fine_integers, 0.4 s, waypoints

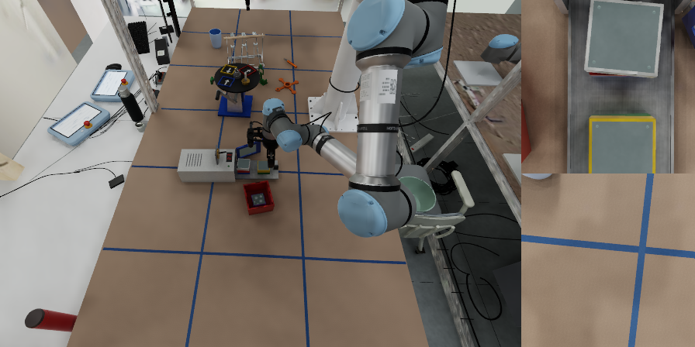R 506 -773 196, -4 2 -100, 10 -100 -3, 87. L 343 400 94, 0 0 -100, 3 -100 0, 70. Camera 377 1107 1048, 1 -55 -83, -100 -3 1
50600,-77253,19633,-31127,-1496,643,8709,34340,39976,9415,-31374,-548,14,7025

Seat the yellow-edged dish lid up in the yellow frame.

50602,-77248,19634,-31126,-1496,643,8703,37130,39967,6018,-31373,-545,28,7094
